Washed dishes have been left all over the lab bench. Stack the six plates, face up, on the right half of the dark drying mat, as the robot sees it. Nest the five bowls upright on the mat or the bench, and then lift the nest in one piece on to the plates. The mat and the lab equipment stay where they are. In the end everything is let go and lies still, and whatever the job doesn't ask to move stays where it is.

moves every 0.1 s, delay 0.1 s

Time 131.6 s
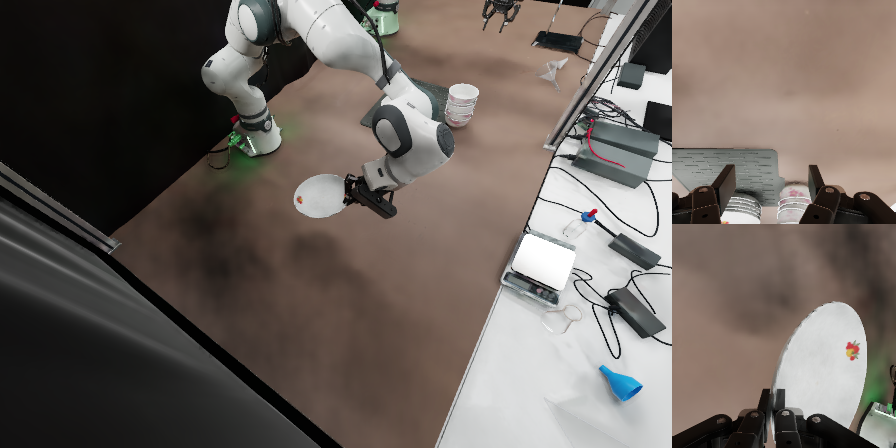C556 R495680390440578520428437528007e462581458 L657674605467580450584500446064e591559690

R522487539504514499493
R525485545504516499493
R521485538504513499493
R523485540503513499493
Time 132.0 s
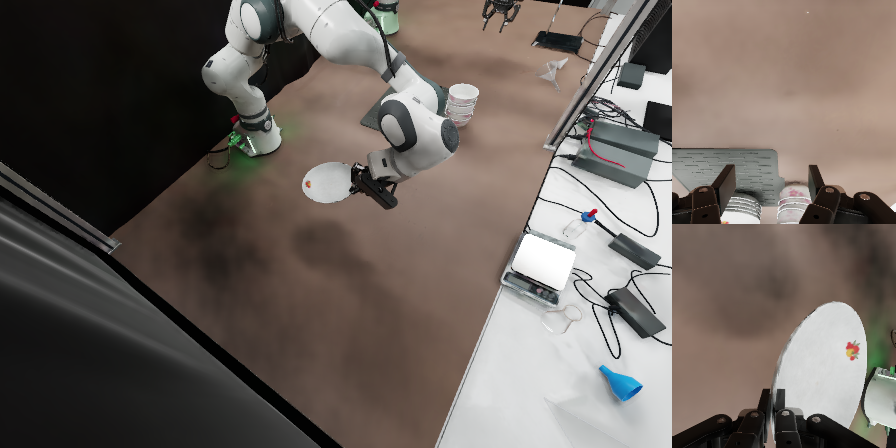C556 R500679400443577528432436537007e463581459 L657674605467580450584500446064e591559690

R524486542504514498493
R525487548504516498493
R520488540504513498493
R519488542504513499493
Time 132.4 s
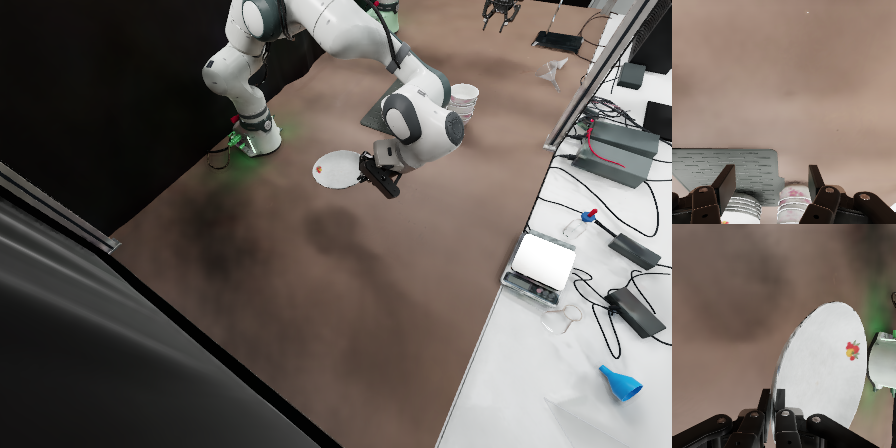C556 R507679410447577535437437546007e463580461 L657674605467580450584500446064e591559690

R520488545504515499493
R522488551505517499493
R518487543505513498493
R519487543504513498493
